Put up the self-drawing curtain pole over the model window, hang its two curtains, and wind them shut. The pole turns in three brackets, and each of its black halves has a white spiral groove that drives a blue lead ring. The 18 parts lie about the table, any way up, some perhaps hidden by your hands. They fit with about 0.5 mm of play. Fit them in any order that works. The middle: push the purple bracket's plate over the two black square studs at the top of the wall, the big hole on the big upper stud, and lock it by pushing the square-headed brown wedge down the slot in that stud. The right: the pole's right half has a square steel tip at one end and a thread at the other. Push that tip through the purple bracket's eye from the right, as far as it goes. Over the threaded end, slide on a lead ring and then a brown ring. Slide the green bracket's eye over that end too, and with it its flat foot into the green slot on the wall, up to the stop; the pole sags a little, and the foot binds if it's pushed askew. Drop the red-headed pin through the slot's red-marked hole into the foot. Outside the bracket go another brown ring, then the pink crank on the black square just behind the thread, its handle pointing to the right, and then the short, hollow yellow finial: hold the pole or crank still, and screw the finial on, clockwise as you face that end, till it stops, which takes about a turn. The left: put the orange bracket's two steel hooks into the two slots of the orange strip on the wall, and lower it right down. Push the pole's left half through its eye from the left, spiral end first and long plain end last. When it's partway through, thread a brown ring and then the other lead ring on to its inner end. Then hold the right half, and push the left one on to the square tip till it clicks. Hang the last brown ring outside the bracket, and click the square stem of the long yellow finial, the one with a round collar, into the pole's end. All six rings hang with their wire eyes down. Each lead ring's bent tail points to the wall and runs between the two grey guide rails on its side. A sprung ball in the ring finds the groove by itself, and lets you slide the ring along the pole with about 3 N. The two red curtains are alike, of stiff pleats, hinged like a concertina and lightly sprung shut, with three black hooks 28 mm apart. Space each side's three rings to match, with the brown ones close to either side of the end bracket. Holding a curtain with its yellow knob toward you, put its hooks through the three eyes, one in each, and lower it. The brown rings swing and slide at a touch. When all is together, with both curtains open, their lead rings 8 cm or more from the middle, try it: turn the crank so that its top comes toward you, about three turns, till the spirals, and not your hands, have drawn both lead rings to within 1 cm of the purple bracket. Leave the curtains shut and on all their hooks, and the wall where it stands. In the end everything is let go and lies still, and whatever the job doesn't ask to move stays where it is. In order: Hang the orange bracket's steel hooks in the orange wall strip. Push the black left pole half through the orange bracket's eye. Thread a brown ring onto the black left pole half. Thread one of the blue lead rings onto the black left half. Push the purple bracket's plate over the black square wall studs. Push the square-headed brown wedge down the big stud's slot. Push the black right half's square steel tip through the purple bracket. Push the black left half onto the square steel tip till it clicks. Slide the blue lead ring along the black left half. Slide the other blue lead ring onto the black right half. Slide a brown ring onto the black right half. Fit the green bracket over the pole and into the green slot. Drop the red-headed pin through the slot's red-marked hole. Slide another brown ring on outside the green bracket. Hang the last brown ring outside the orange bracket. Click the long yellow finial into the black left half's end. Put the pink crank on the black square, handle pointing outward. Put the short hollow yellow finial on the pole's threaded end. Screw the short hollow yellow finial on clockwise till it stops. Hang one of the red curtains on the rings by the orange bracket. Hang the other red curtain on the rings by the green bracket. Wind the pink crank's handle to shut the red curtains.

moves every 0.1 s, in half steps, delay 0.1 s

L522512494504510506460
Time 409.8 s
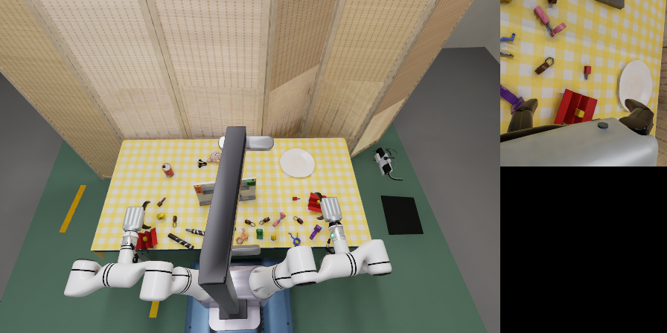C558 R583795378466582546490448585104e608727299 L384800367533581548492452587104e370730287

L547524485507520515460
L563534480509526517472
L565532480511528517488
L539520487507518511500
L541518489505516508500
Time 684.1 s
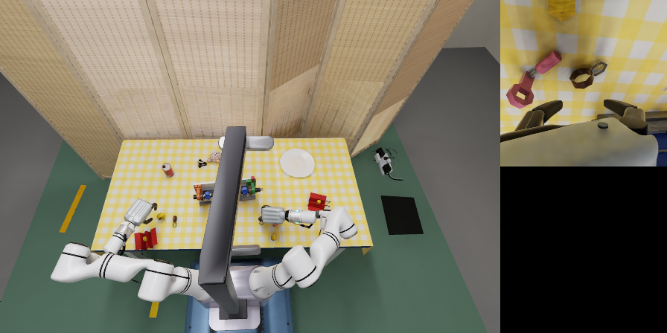C558 R526826376487591539402493483052e590738333 L391794364531593520534469589034e371709294

R496514496510492497500
R498514496510492499500
R498516496510492499500
R498516496508494497500
R498508496
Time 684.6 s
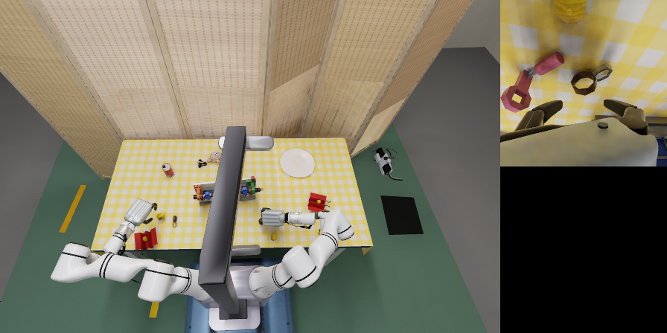C558 R526829376486587547403497476052e589742333 L391794364531593520534469589034e371709294

R500504498
hold
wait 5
R498512500
R498522500
R500522498
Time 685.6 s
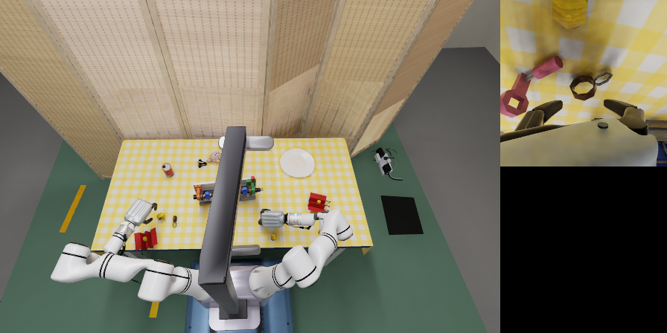C558 R526832375487587548403499476052e588744333 L391794364531593520534469589034e371709294

R500510500
R500508500
R500510500
R500514498
R500512500
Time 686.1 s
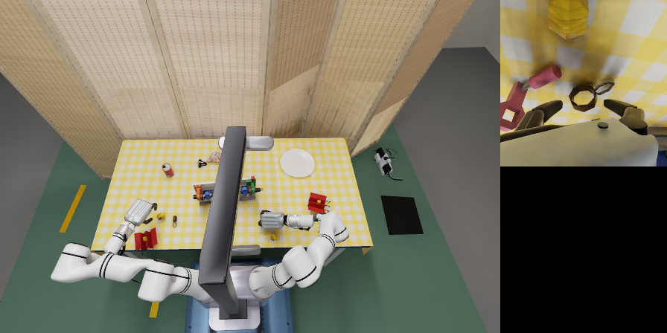C558 R526835375487587548403499476052e586748332 L391794364531593520534469589034e371709294

R498512500
R498506500
R500502498
R502500500500500502460
R500500500500500500460
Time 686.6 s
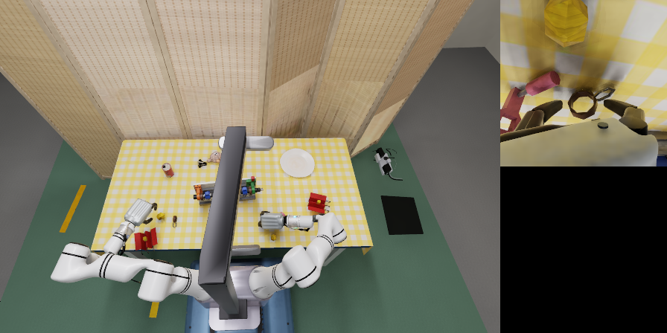C558 R526837375487587548403498476044e584750332 L391794364531593520534469589034e371709294

R500500500500500500469
R502500502500500500469
R502500502500500500469
hold
hold
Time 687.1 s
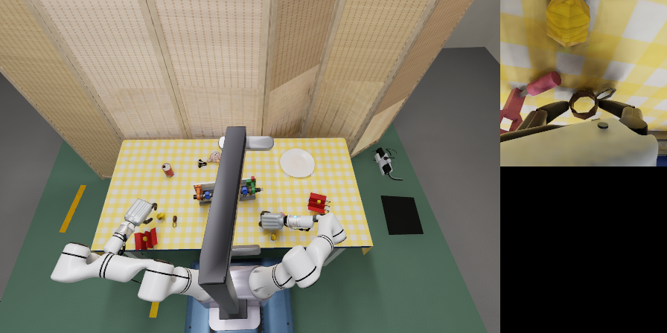C558 R526838375486587548403498476036e585750332 L391794364531593520534469589034e371709294

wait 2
R500470500504496498490
R500442500510492495490
R503446508519484491490
R505466510523478488490
R505472514523476486490
R507470517523476486490
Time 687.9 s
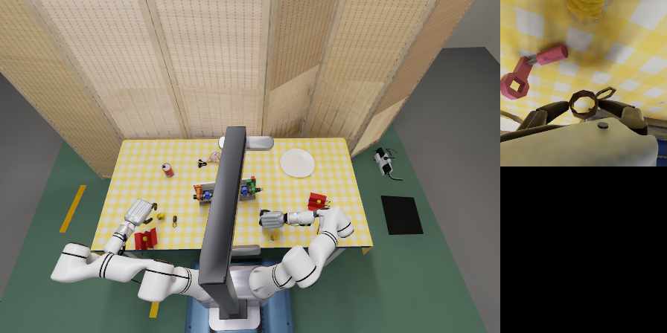C558 R525828376485580557408509463036e588739335 L391794364531593520534469589034e371709294

R507468520525476486490
R507466520525476486490
R506464524525476486490
R508462525525476486490
R508462527525476486490
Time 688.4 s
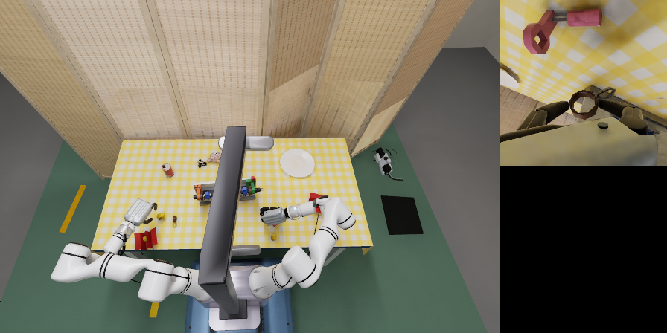C558 R526819381480568570420530448036e586728339 L391794364531593520534469589034e371709294

R508462529525476488490
R506460528525476488490
R506458530525476486490e473450520
R506458530525476486490e469450520
R506462526523478488490
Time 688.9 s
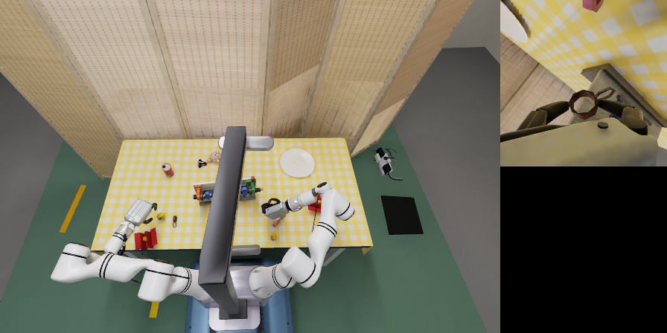C558 R527809388470554579438552441036e582718343 L391794364531593520534469589034e371709294

R506464526523478488490
R504464528525476486490
R500464526525476486490e469460510
R500468526525476486490e467460510
R501472522523478486490
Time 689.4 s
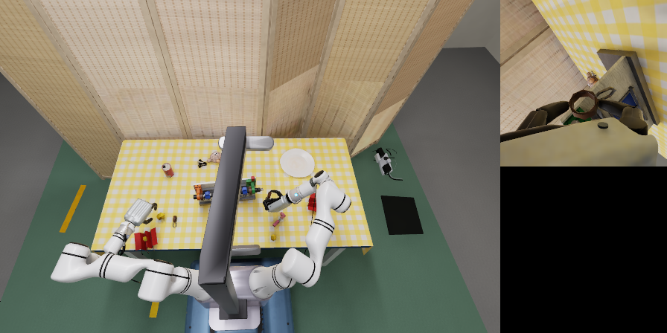C558 R528800394458540581459571443036e576709345 L391794364531593520534469589034e371709294

R501474520525478486490
R495478516525476488490
R493482514525476488490e470468504
R489488509523478488490e466466504
R492494505521482487490
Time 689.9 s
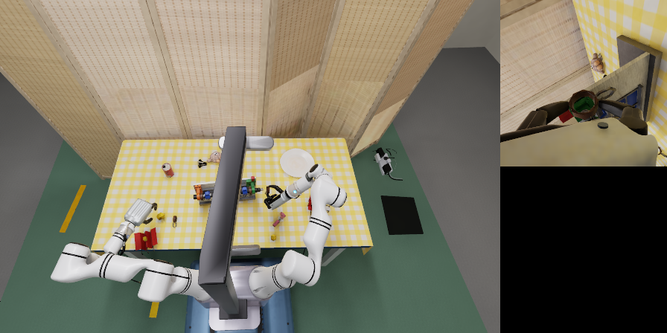C558 R526795398443528577480586454036e570701346 L391794364531593520534469589034e371709294

R494496504515488491490
R500496504506496496490
R502496502
Re492496501
Re492496501
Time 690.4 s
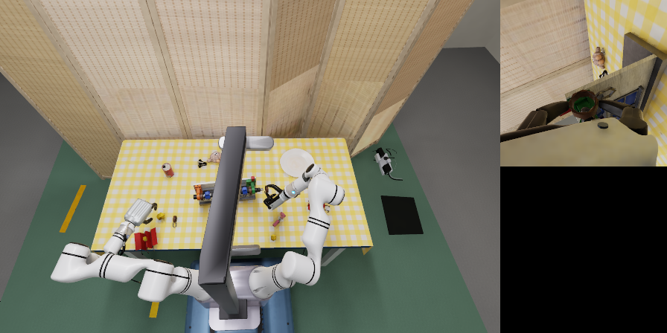C558 R525795398439525575487591460036e568698346 L391794364531593520534469589034e371709294

hold
hold
hold
hold
hold
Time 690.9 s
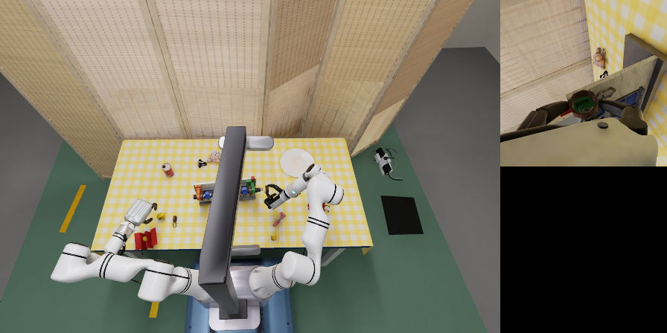C558 R525794398439525575487591460036e567697346 L391794364531593520534469589034e371709294

hold
hold
R492500499500500498490
R486500499498498498490
R488500501
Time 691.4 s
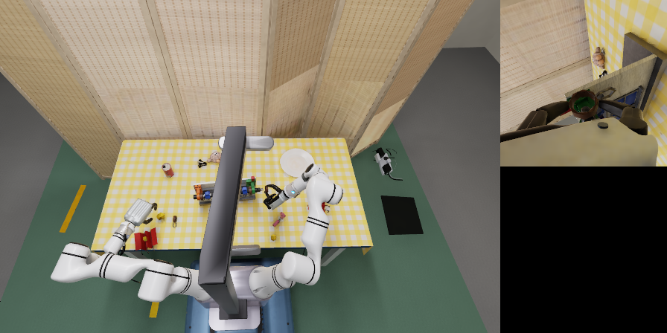C558 R524794398439525575488591459036e566697346 L391794364531593520534469589034e371709294

hold
Re490496501
Re490496501
hold
hold
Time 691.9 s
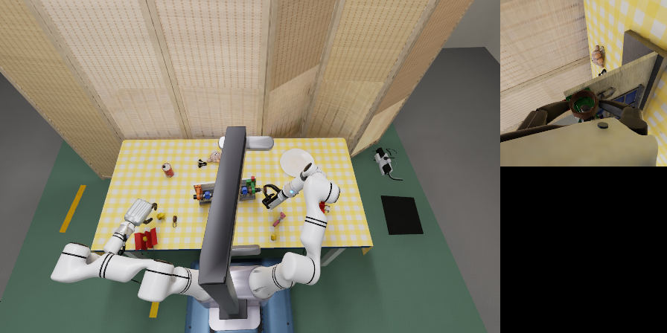C558 R523795398439526575488590459036e564697347 L391794364531593520534469589034e371709294

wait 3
R494500500
R484500499
R478498499
R478500499
R476500496
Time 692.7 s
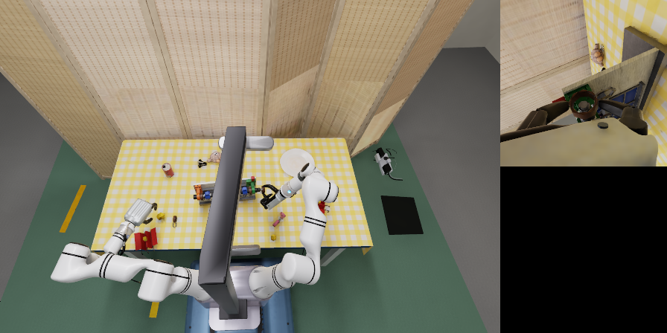C558 R520794398439526575488590459036e562696347 L391794364531593520534469589034e371709294

R474500496
R476500498
R486500499
R488500499
R486500499
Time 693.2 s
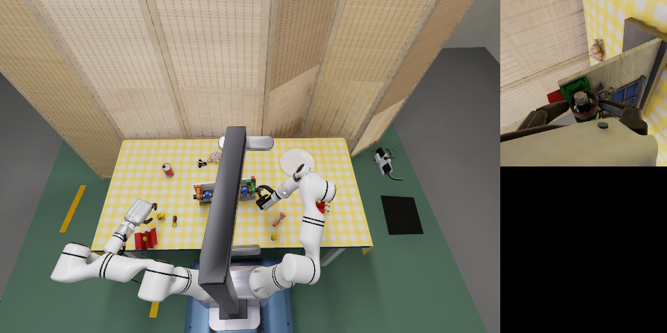C558 R515795397439526575488590459036e560695347 L391794364531593520534469589034e371709294

R484500499
R484500499
R484500499
R490500499
hold
